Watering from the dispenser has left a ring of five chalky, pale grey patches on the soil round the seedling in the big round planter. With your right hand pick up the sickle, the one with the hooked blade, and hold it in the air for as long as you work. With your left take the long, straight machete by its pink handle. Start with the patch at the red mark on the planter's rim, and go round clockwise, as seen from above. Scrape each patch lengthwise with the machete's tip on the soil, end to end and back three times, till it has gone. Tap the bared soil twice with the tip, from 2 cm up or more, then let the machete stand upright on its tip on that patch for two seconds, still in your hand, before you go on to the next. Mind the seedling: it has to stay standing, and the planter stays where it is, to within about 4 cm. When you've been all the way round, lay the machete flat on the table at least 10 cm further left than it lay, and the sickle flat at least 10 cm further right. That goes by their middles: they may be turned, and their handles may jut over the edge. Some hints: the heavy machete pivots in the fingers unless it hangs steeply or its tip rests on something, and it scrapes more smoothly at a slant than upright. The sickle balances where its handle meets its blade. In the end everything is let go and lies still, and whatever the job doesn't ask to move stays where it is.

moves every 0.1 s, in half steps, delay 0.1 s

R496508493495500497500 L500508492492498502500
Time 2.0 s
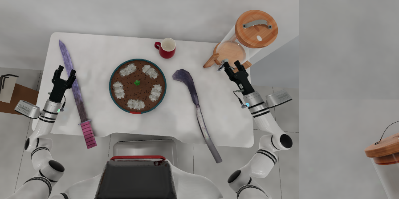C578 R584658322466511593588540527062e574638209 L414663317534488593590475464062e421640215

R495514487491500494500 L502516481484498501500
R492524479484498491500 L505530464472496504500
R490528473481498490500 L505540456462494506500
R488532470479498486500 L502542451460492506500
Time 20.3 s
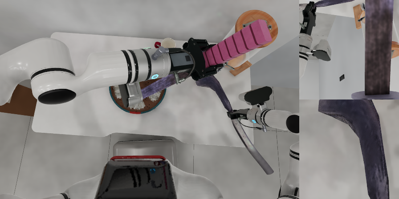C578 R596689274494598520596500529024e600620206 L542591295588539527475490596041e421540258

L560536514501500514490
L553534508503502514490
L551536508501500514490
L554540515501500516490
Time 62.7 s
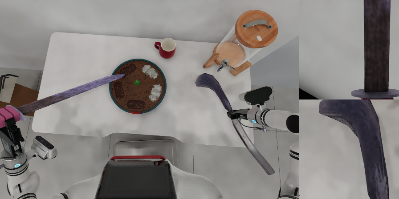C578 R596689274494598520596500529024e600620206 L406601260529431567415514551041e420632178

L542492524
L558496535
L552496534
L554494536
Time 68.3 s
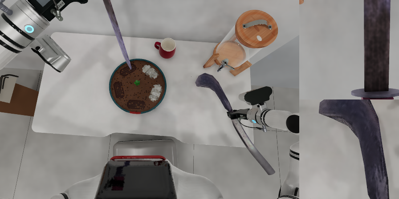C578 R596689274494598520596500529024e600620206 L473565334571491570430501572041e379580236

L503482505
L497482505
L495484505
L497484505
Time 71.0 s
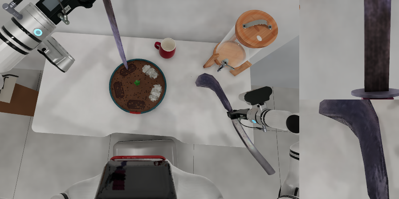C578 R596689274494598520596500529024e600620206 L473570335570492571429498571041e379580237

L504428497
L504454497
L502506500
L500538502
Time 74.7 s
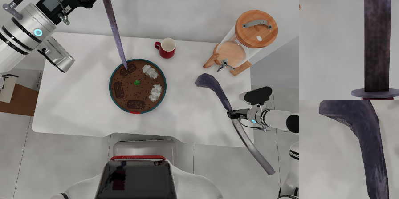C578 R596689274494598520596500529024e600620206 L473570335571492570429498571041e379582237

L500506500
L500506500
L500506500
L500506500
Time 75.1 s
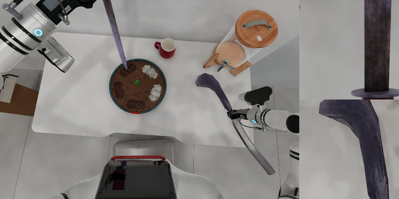C578 R596689274494598520596500529024e600620206 L473570335571492570429498571041e379582236

L500488492502500498490
L500468482505498495490
L528478476512496487490
L552488475519494482490
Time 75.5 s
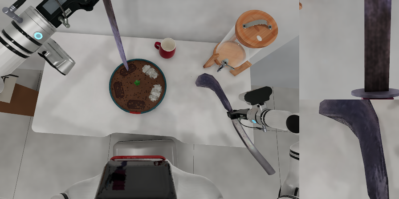C578 R596689274494598520596500529024e600620206 L476568332570488571428497570041e380586236

L545500480513496483490
L506506468511498483490
L467516458514496487490
L462520463510494488490
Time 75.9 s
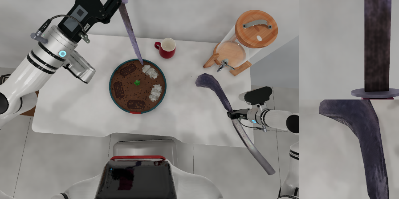C578 R596689274494598520596500529024e600620206 L480571326567476570427497569041e384601235

L461514459508496488490
L455516452508498488490
L451518453508498488490
L453520452508498488490
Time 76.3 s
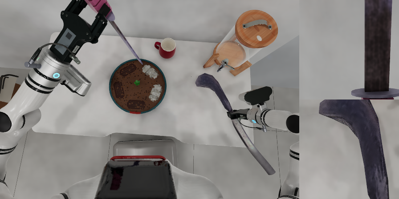C578 R596689274494598520596500529024e600620206 L472573317564466569426497567041e390620219

L451522449508498488490
L451522453508498488490
L452524455508498488490
L451526451508498488490
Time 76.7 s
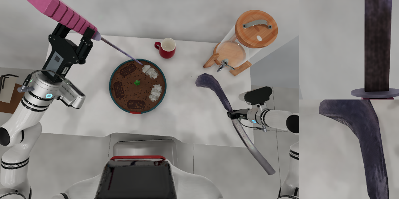C578 R596689274494598520596500529024e600620206 L464577306561457567425497566041e402631203

L454526454508498488490
L454528454508498488490
L455530450508498488490e535502452
L458528454508498490490e524496458
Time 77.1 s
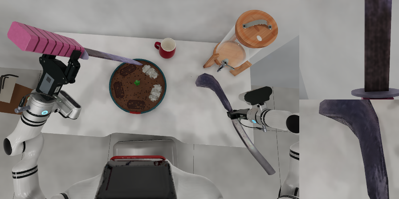C578 R596689274494598520596500529024e600620206 L455582296557449564424497565041e413635192

L458530454508498490490
L455532452510498488490
L458532456508498488490
L458532456508500490490e504498489
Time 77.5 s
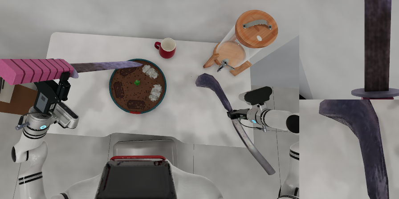C578 R596689274494598520596500529024e600620206 L447589287553441561423498564041e418635186

L458534454510500490490e497498496
L460532455510500490490
L462534455512502489490
L462536453512502489490
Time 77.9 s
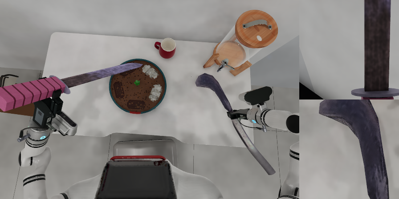C578 R596689274494598520596500529024e600620206 L439597278548434557423499564041e419634185

L464532456512502489490
L505514454507502494490
L541498453
L555494452
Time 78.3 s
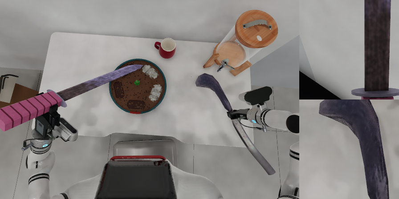C578 R596689274494598520596500529024e600620206 L438603268546429554423499564041e422635185

L552496455
L552496455
L555496452
L555496452e524476456
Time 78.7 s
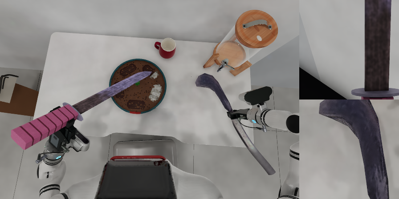C578 R596689274494598520596500529024e600620206 L449603260546429554423499564041e430633177

L554496454e510472457
L502498491
L457498529
L444496544
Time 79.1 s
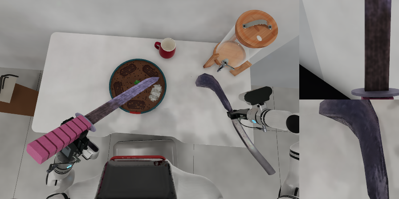C578 R596689274494598520596500529024e600620206 L454603256546429553424500565041e430630173

L446496546
L444496546e447512542
L444494544
L444494544
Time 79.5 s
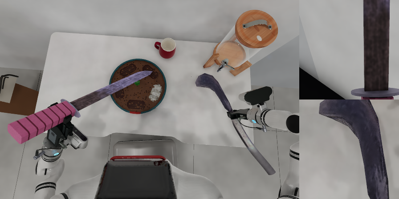C578 R596689274494598520596500529024e600620206 L443603266545429554424500565041e421633181

L442494547
L446494544e478512553
L493492504e519512512
L538494468
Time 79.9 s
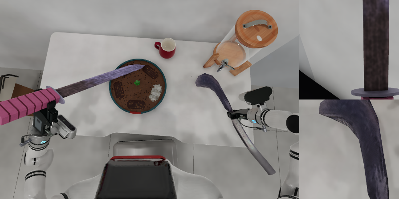C578 R596689274494598520596500529024e600620206 L433603274545429554423500564041e416635188

L551496453
L550498453
L551496451
L549496451
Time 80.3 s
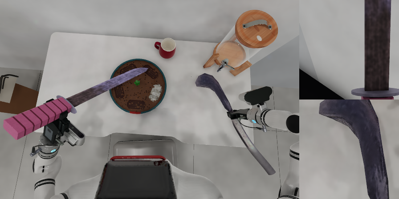C578 R596689274494598520596500529024e600620206 L443603266546429554423499564041e424634181

L549496451
L551496451e520476457
L551496453e508472458
L500496492
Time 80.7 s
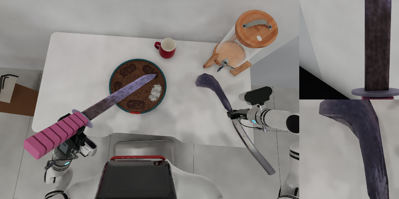C578 R596689274494598520596500529024e600620206 L456602255546429553423499564041e430631174

L457498529
L444496544
L444496544
L444496546
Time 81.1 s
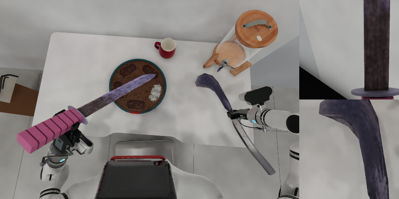C578 R596689274494598520596500529024e600620206 L447603262546429553424500565041e424632178

L446494544
L446494544
L442494547
L444494544
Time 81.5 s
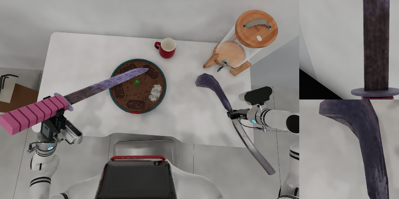C578 R596689274494598520596500529024e600620206 L436603271545429554424500565041e418634184

L491492504e519512512
L534492466e554510475
L551496453
L551496451
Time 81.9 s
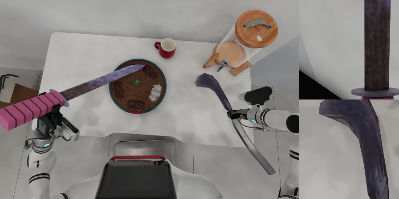C578 R596689274494598520596500529024e600620206 L439603269546429554423499564041e421635184

L553496450
L550496453
L550496453
L551496451e519474455
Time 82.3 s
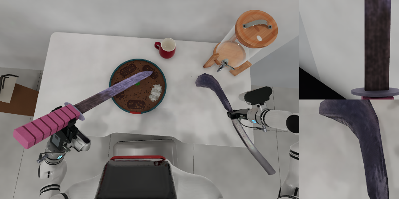C578 R596689274494598520596500529024e600620206 L448603261546429554423499564041e428633177

L549496451e508472458
L500496490
L457496529
L444496544
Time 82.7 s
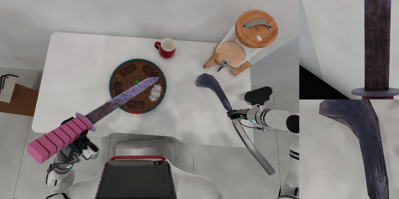C578 R596689274494598520596500529024e600620206 L454603256546429553424500565041e429630173

L444494544
L444494544
L446494544
L446494544
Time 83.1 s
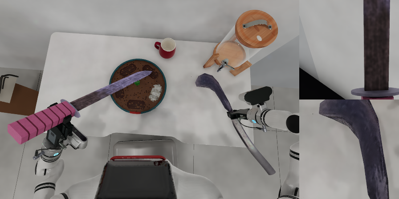C578 R596689274494598520596500529024e600620206 L442603267545429554424500565041e420633182

L442494547
L444494544
L497466544497502507490e499506516
L546440544490506512490e515500483
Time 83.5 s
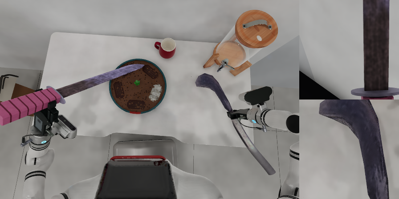C578 R596689274494598520596500529024e600620206 L434602275546430554424500565041e414634188

L570434541487506515490
L568438541484506513490
L565448536486508513490
L557458531490506510490
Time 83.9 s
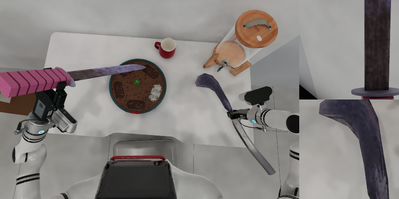C578 R596689274494598520596500529024e600620206 L448589285556442559427499569041e413633186

L551464528492506510490e483498516
L553466530492508510490
L554466536492506510490
L554468534492506510490
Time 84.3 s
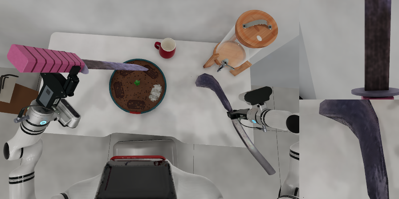C578 R596689274494598520596500529024e600620206 L457583291561449561429499571041e409632189

L550470537492508510490
L548470545490508510490
L546472546490508510490
L552474542492508512490
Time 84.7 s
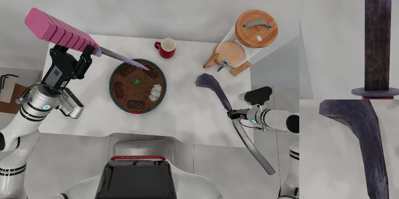C578 R596689274494598520596500529024e600620206 L467578302567459562432499573041e397627202

L554476544492508512490
L554478542492508510490
L552476542492508510490
L552474544490508510490
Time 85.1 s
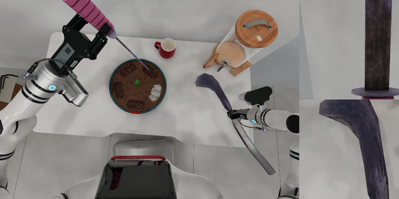C578 R596689274494598520596500529024e600620206 L477574311572468561435499576041e388616219

L552472542492508510490
L553468538494508511490
L553462540494506511490
L551458539496504511490
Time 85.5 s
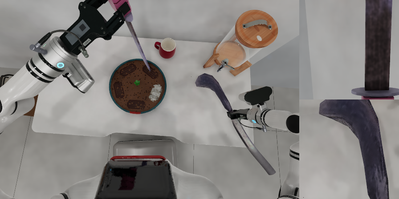C578 R596689274494598520596500529024e600620206 L486571319577478560439500579041e384603234

L547458537498504509490
L542464534498504509490
L536468527499502506490
L529470523499502504490
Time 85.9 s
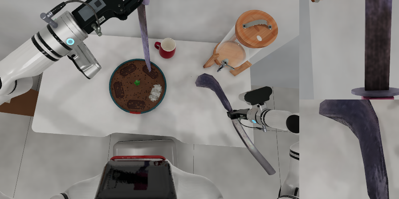C578 R596689274494598520596500529024e600620206 L495567326580486558441500581041e386587246

L522474520498502502490
L517478515501502504490
L515480511
L512482510
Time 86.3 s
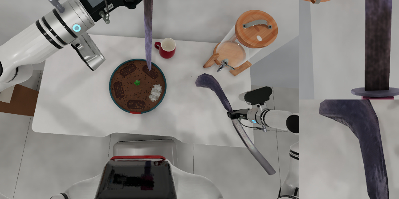C578 R596689274494598520596500529024e600620206 L500565330582490557443499582041e389579251

L512484510500500500490
L511486512
L511482512500500502490
L508484511
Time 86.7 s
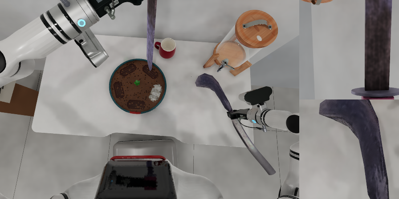C578 R596689274494598520596500529024e600620206 L502565331582492557443499582041e390577253

L505482503
L500484502
L496486503
L496486503
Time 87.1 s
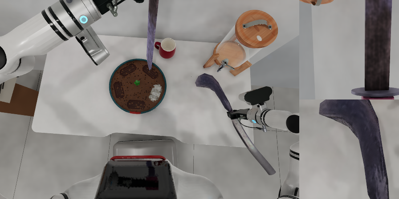C578 R596689274494598520596500529024e600620206 L503564332582493556444499583041e391575254

L496486503
L498488502
L498492502
L498496502
hold
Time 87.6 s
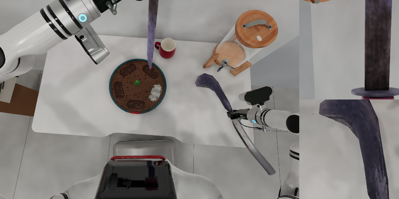C578 R596689274494598520596500529024e600620206 L503563332582492556443499582041e391575254

hold
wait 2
L500522500
L500546500
L500552500
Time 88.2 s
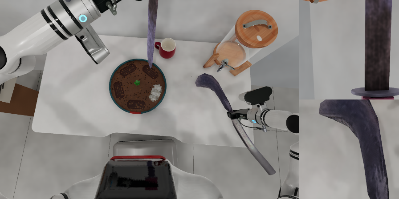C578 R596689274494598520596500529024e600620206 L503565332582491557443498582041e392577254

L504540497
L503518495
L503512495
L503470495
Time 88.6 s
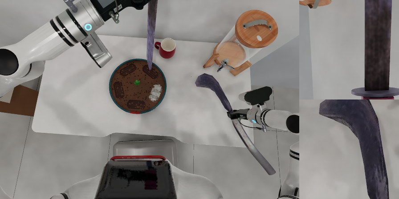C578 R596689274494598520596500529024e600620206 L503570333581490557442498582041e392581254

L503430495
L503468495
L502536498
L502568500
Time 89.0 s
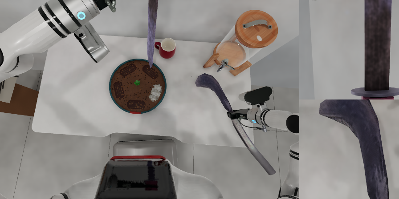C578 R596689274494598520596500529024e600620206 L503566333582491557443497582041e392577254

L503546495
L503520495
L503512495
L503470495
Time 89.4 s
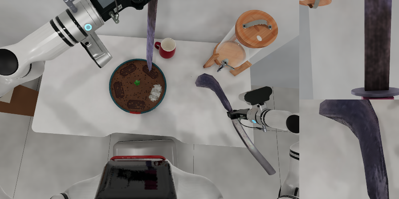C578 R596689274494598520596500529024e600620206 L503570333582490557442498582041e392582254

L503430495
L503454495
L502506498
L500540500
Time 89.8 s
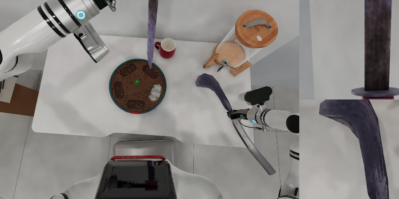C578 R596689274494598520596500529024e600620206 L503562332582491557443498582041e392575254

L502532498
L502522498
L503514495
L503514495
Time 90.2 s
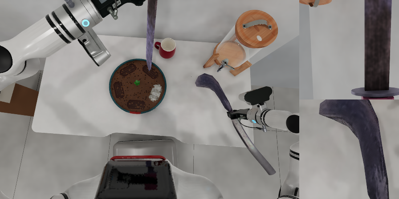C578 R596689274494598520596500529024e600620206 L503567333582492557443499582041e391579254

L504514497
L502516498
L502516498
L502512498
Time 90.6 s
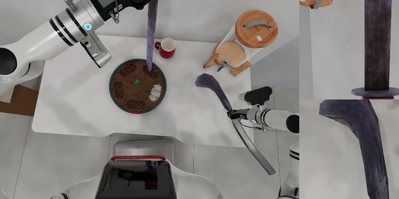C578 R596689274494598520596500529024e600620206 L503570332582491557443499582041e392582254

L503510495
L501510496
L501510496
L504510497
